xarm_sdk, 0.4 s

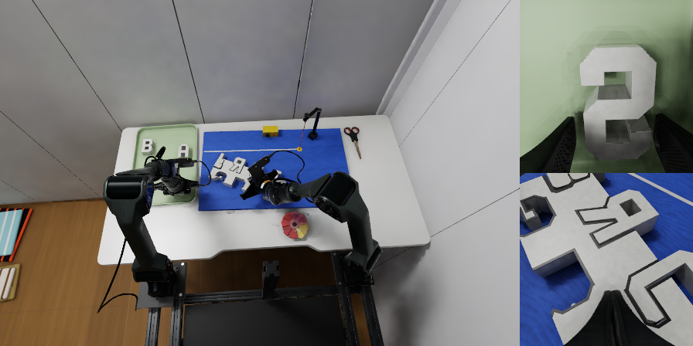R 341 19 52, 58 44 -68, 60 -80 0, 0. L 324 291 20, 9 0 -100, 0 -100 0, 53. Camera -169 14 1057, 47 -3 -88, -6 -100 0
right.set_servo_cartesian([341.1, 18.5, 52.3, -179.7, -46.9, 36.4])
right.set_gripper_position(0)
left.set_servo_cartesian([324.0, 291.3, 20.4, 179.8, -5.3, 0.1])
left.set_gripper_position(453)

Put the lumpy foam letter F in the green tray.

right.set_servo_cartesian([327.1, 7.4, 28.3, -179.9, -42.2, 36.8])
left.set_servo_cartesian([324.3, 290.9, 38.1, 179.9, -5.2, -0.2])
left.set_gripper_position(460)
